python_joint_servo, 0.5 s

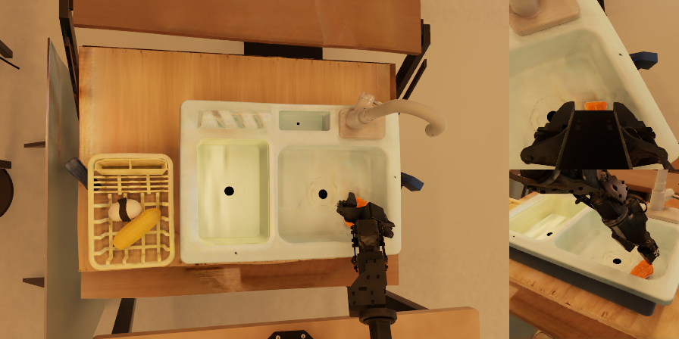R joints -9 -5 35 -29 32 34, 313 -93 84, 45 -33 -83, -42 -90 13, 45. Camera 342 260 796, 4 -22 -97, 2 -98 22
arm.servo_j([-0.162, -0.093, 0.617, -0.498, 0.553, 0.589])
arm.gripper.move(0.045)

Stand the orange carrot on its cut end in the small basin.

arm.servo_j([-0.186, 0.001, 0.690, -0.638, 0.411, 0.749])
arm.gripper.move(0.046)
